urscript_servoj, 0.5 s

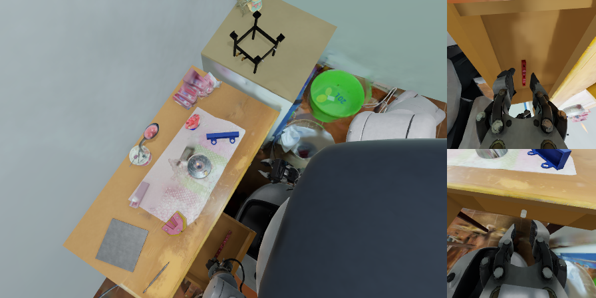R joints -121 -43 40 -102 -43 41 -46, 158 -208 56, 92 10 -38, 11 -99 0, 29. L joints 101 -45 -50 -131 -89 42 69, 162 175 76, 14 -8 -99, 98 -13 15, 29. Camera 228 -7 972, 10 -22 -97, -90 -43 0
servoj([-2.1080, -0.7470, 0.6901, -1.7863, -0.7504, 0.7131, -0.8013]) # right
rq_move(195) # right
servoj([1.7685, -0.7930, -0.8810, -2.2845, -1.5493, 0.7374, 1.1963]) # left
rq_move(194) # left

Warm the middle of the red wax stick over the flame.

rq_move(192) # right
servoj([1.6010, -0.8952, -0.7623, -2.1954, -1.7070, 0.7281, 1.4206]) # left
rq_move(192) # left
